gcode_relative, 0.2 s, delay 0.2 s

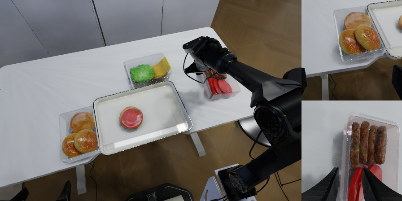R 407 -314 120, 36 -41 -84, -8 -91 42, 28. L 94 266 159, 81 -6 -59, -9 -100 -2, 100. Camera 11 12 639, 50 -12 -86, -24 -97 0

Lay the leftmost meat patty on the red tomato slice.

T1 G91 G1 X-0.5 Y0.0 Z0.3 A0.0 B0.0 C0.0 S27.6
